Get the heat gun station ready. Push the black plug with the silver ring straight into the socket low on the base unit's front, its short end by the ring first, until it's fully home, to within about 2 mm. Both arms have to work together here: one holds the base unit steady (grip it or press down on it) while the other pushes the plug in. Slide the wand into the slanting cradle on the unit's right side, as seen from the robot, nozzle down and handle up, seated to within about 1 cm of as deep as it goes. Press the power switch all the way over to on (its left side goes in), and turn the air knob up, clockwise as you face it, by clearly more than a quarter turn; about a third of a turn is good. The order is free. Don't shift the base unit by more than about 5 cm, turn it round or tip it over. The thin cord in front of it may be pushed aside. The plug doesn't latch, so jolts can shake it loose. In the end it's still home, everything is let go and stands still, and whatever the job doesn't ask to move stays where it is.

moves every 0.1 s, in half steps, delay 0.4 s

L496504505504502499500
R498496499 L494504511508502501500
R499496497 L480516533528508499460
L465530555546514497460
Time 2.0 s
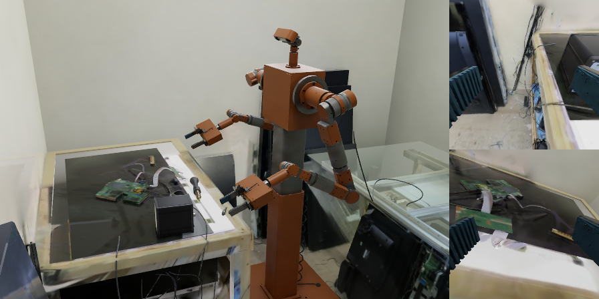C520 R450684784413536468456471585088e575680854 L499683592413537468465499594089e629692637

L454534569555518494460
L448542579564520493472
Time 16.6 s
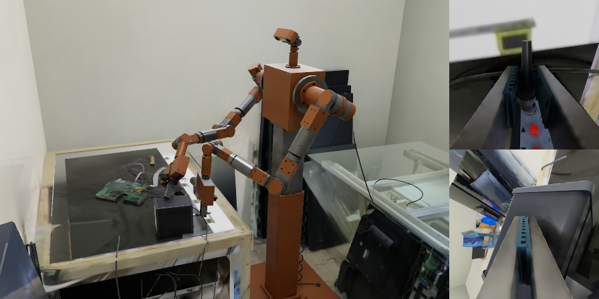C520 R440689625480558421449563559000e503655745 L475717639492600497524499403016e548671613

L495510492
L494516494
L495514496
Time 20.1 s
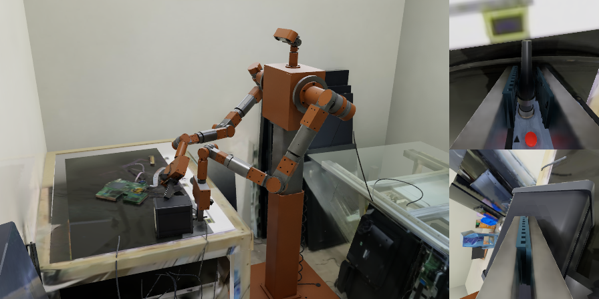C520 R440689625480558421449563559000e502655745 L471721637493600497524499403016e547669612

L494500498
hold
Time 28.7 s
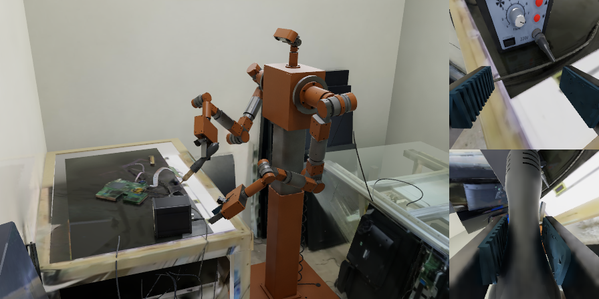C520 R479660659500574433542561567030e520663743 L485712625425565512515500599065e599692661

R485518495e468510525
R491514497e463512527
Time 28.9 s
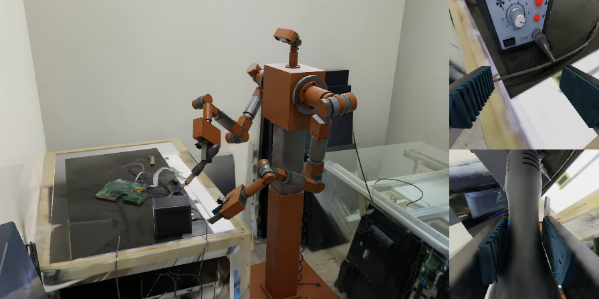C520 R479662655499575433552557564030e520662742 L485712625425565512515500599065e599692661

R491510501
R497502501
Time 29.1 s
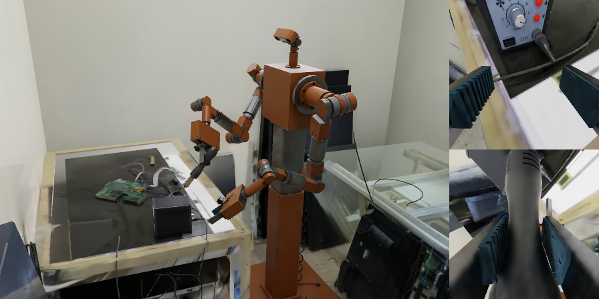C520 R478664653499575434555556562030e519662742 L485712625425565512515500599065e599692661

hold
hold
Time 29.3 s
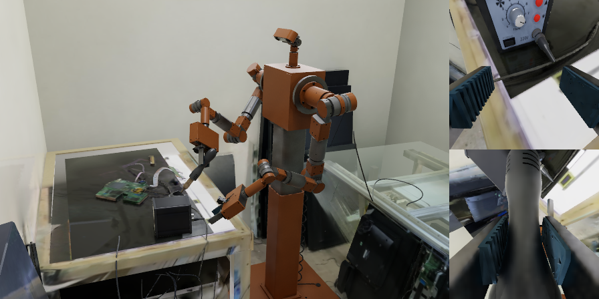C520 R476666653499575433555556562030e517663744 L485712625425565512515500599065e599692661

hold
R496502501
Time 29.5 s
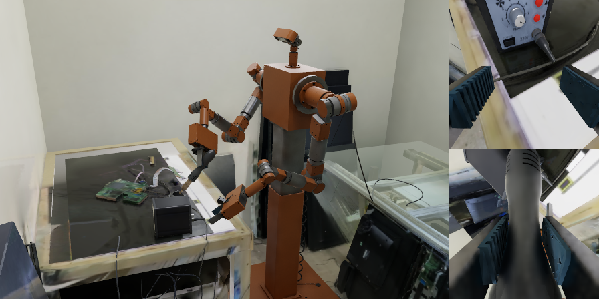C520 R475667653499575434555556562030e515663745 L485712625425565512515500599065e599692661

R496504501
R487514502
R478522501e475508521
R471534498e470510525
R463542495
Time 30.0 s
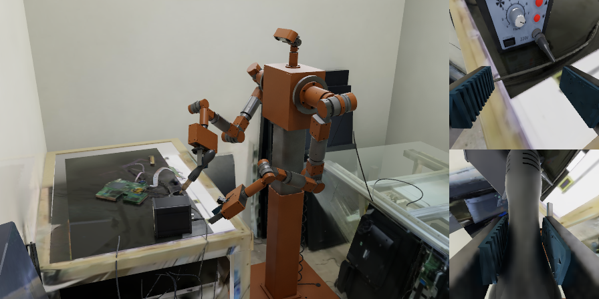C520 R475667653499575434555556562030e515663745 L485712625425565512515500599065e599692661

R462546493
R462544493
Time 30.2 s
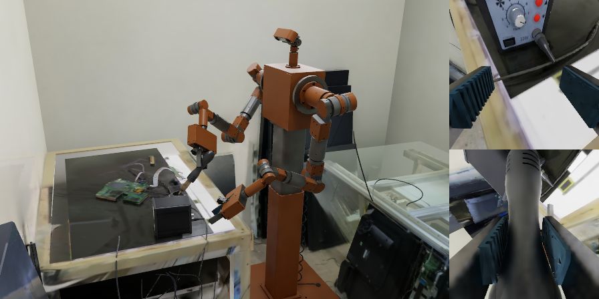C520 R474668653499575433555556562030e514664746 L485712625425565512515500599065e599692661

R464546493
R466548494499500502490
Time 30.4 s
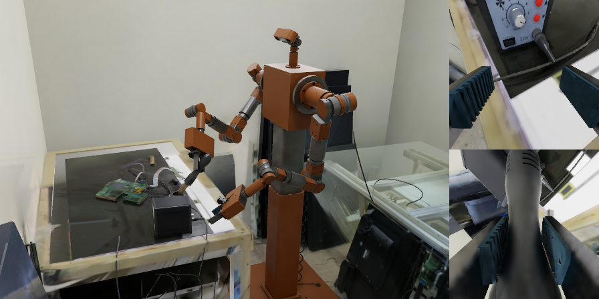C520 R470672652499575434555556562030e511665749 L485712625425565512515500599065e599692661

R468546495499500504490
R470546494498500506490
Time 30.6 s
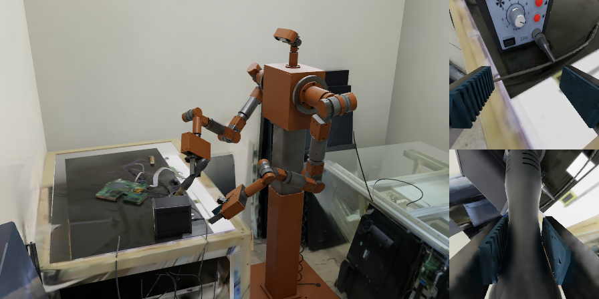C520 R467677652499575434555556562030e510665750 L485712625425565512515500599065e599692661

R478536496
R484528496500500506490e493506514
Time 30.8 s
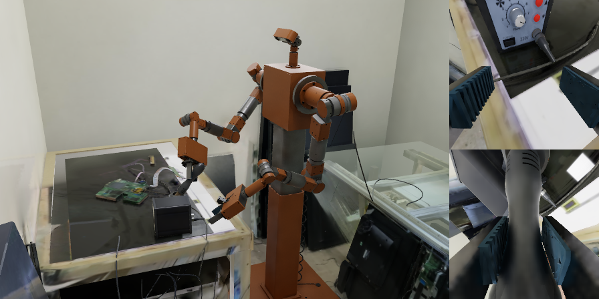C520 R463682650498575433555556562030e509665751 L485712625425565512515500599065e599692661

R492514497
R497506501
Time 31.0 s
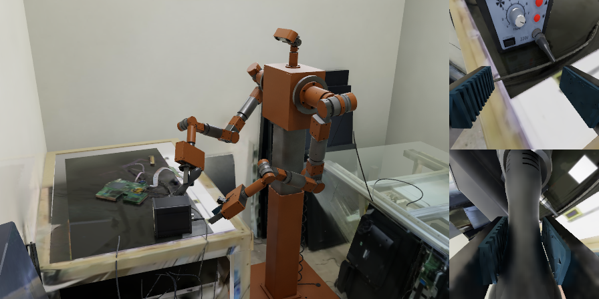C520 R459687650497574433554558561030e508666752 L485712625425565512515500599065e599692661

hold
hold
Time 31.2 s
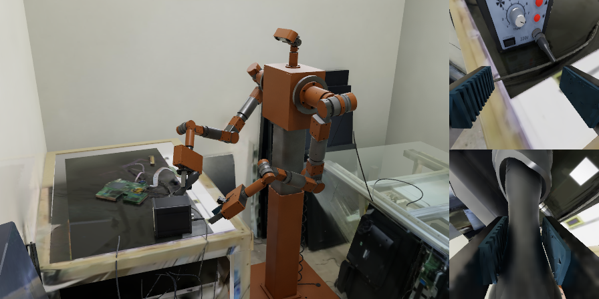C520 R457690649496574432553559561030e508667754 L485712625425565512515500599065e599692661

hold
hold
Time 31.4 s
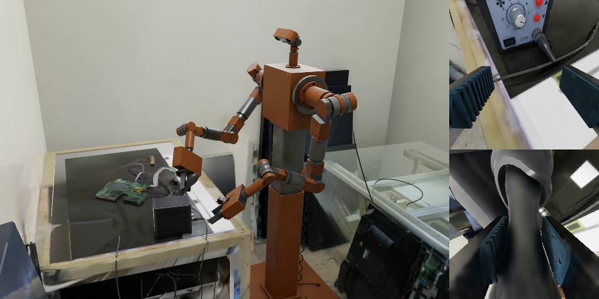C520 R456692649494574433552560561030e507667755 L485712625425565512515500599065e599692661

R496504499
R494506500
R496506501
R496506499
R496504499500500500536
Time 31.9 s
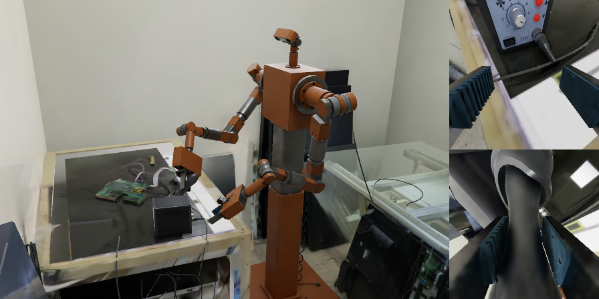C520 R456692649494574433552560561030e507667755 L485712625425565512515500599065e599692661

R498500499500500500536
R500498500500500500530
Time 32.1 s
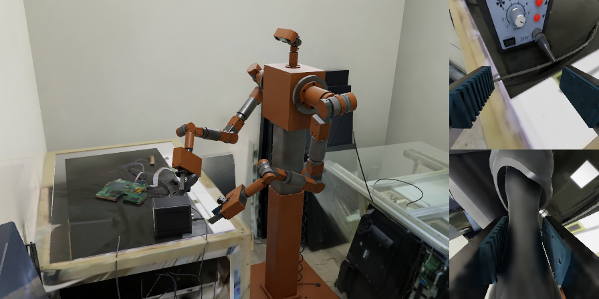C520 R456692649494574432552560561030e507667755 L485712625425565512515500599065e599692661

R500500500500500500518
R500502500500500500505
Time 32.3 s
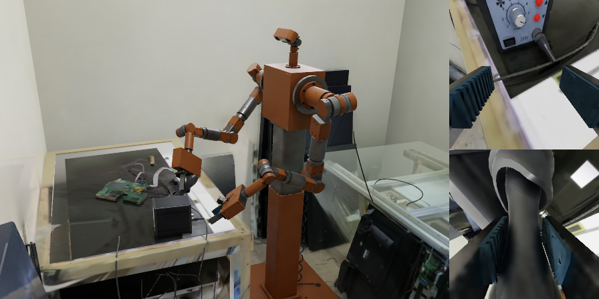C520 R456693649494574432552560561032e507667755 L485712625425565512515500599065e599692661

hold
hold
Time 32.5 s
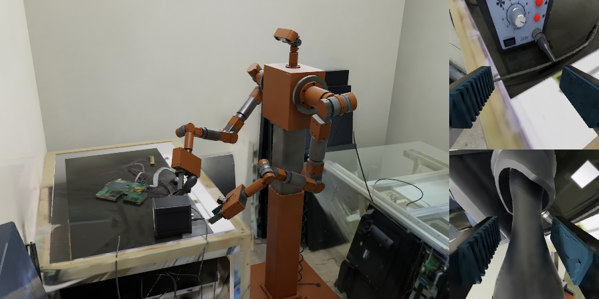C520 R455692649494573432552560561053e507667755 L485712625425565512515500599065e599692661

hold
hold
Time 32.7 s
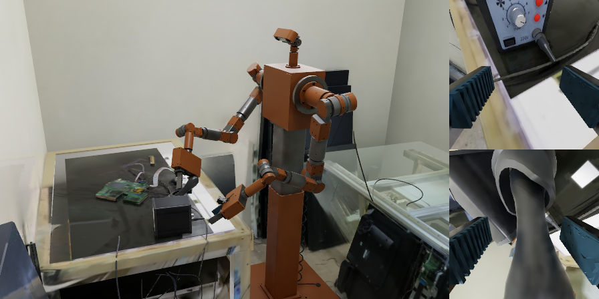C520 R455692649494573432552560561064e507667755 L485712625425565512515500599065e599692661

R500500500
R496492511
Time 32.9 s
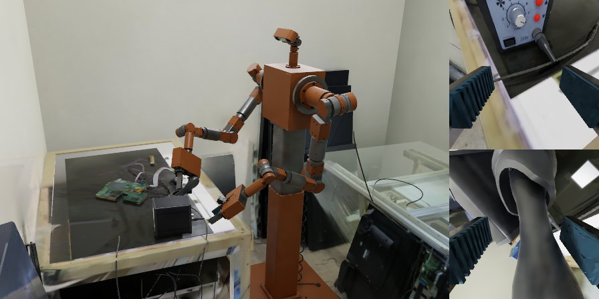C520 R455692649494573432552560561064e507667755 L485712625425565512515500599065e599692661

R493484521
R488474534
R485466548
R482464551
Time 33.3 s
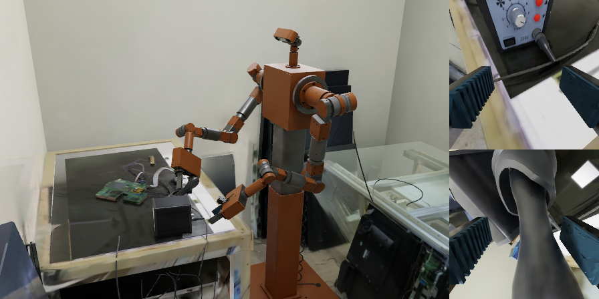C520 R455692649494573432552560561064e506667755 L485712625425565512515500599065e599692661

R480464550
R484472539
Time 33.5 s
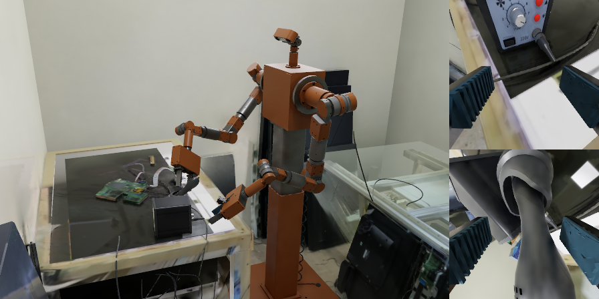C520 R454689653495573432551560561064e505667756 L485712625425565512515500599065e599692661

R488480528
R495490515
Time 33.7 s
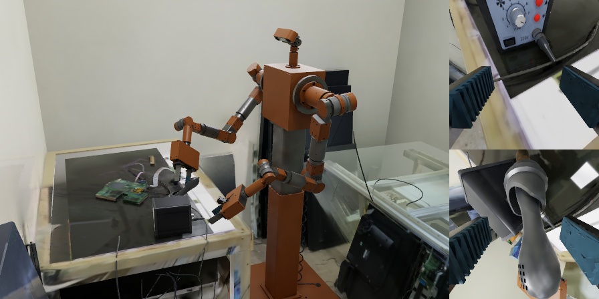C520 R453686657494573432551560561064e504668758 L485712625425565512515500599065e599692661

R498498506
hold
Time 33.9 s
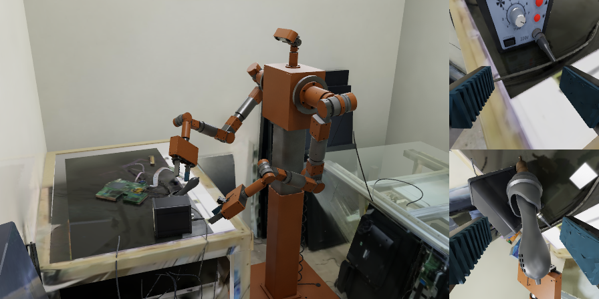C520 R451683662495573432551560561064e502668760 L485712625425565512515500599065e599692661

hold
hold
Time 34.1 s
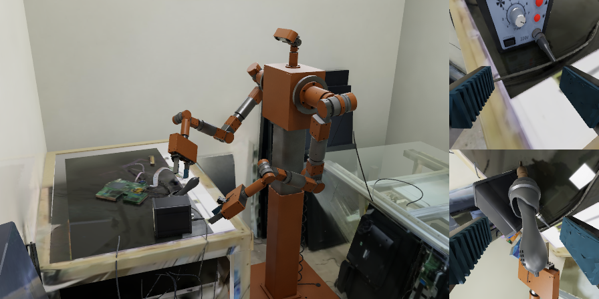C520 R450681664494573432551560561064e502668761 L485712625425565512515500599065e599692661

hold
hold
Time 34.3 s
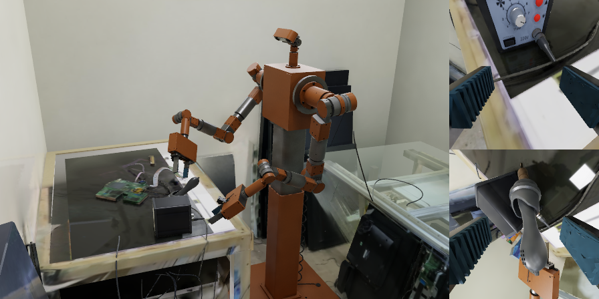C520 R450681664494573432551561561064e501668761 L485712625425565512515500599065e599692661

hold
hold
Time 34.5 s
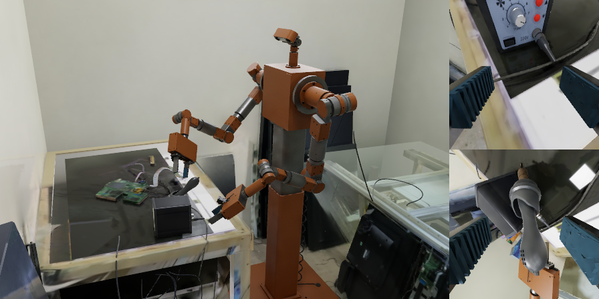C520 R450681664494573432551561561064e501668761 L485712625425565512515500599065e599692661

hold
hold
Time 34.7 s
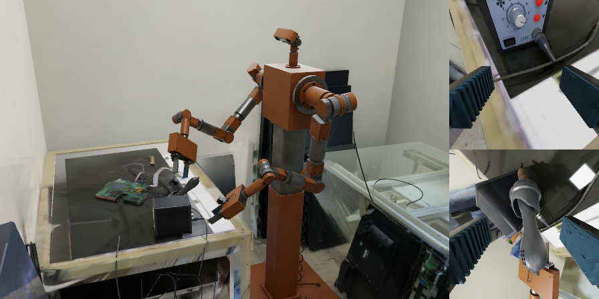C520 R450681665494573432551561561064e501668761 L485712625425565512515500599065e599692661

hold
hold
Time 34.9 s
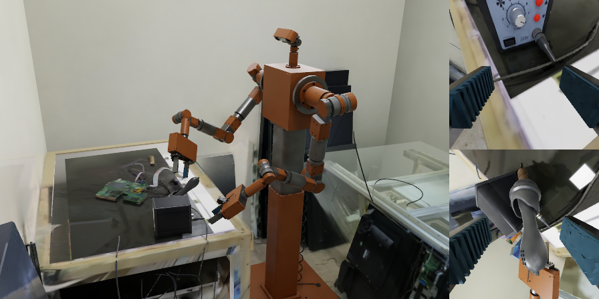C520 R450681665494573432551560561064e501668761 L485712625425565512515500599065e599692661

hold
hold
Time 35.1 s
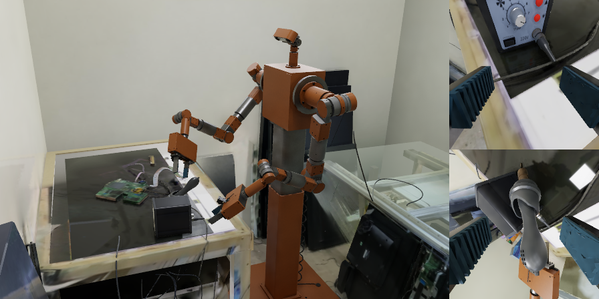C520 R450681665494573432551560561064e501668761 L485712625425565512515500599065e599692661

done
